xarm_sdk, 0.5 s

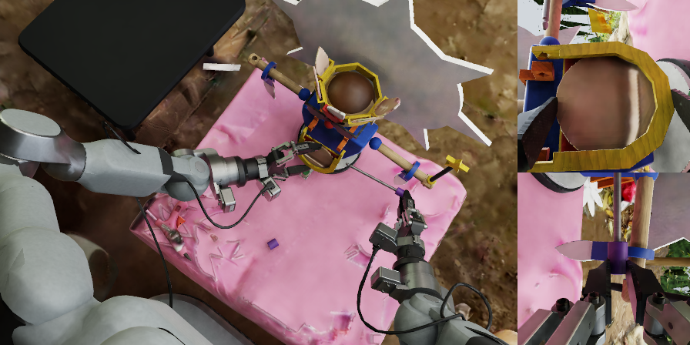R 539 -82 173, 75 46 -48, 49 10 87, 16. L 509 122 110, 80 -57 -20, -27 -4 -96, 88. Camera 158 -1 1275, 20 16 -97, 64 -77 0
right.set_servo_cartesian([538.9, -81.7, 173.5, 118.9, -8.7, 116.7])
right.set_gripper_position(135)
left.set_servo_cartesian([509.3, 122.3, 110.3, -101.7, -10.4, -123.5])
left.set_gripper_position(748)

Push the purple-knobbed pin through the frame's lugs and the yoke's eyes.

right.set_servo_cartesian([542.6, -76.4, 174.4, 118.7, -9.4, 111.1])
right.set_gripper_position(0)
left.set_servo_cartesian([505.4, 125.5, 112.1, -100.6, -10.2, -125.9])
left.set_gripper_position(397)
